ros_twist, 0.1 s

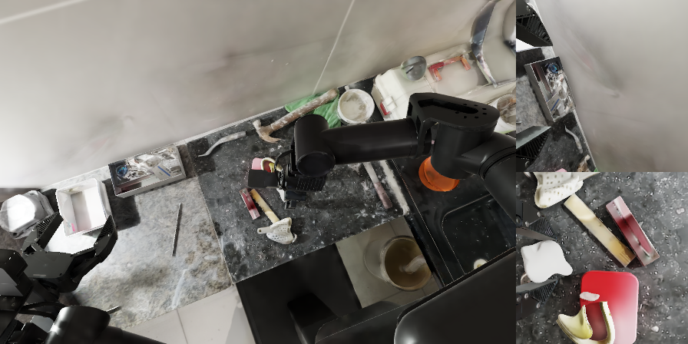R 301 -23 13, 0 0 -100, 91 -41 0, 56. L 380 436 283, 76 -33 -57, -39 -92 0, 103. Camera 216 131 894, 20 -10 -97, -34 -94 2

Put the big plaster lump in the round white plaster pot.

right_twist: {linear: {x: -0.002, y: -0.005, z: 0.162}, angular: {x: 0.00, y: 0.00, z: 0.00}}
right_gripper: {position: 0.015}
left_twist: {linear: {x: 0.000, y: 0.000, z: 0.000}, angular: {x: 0.00, y: 0.00, z: 0.00}}
left_gripper: {position: 0.103}
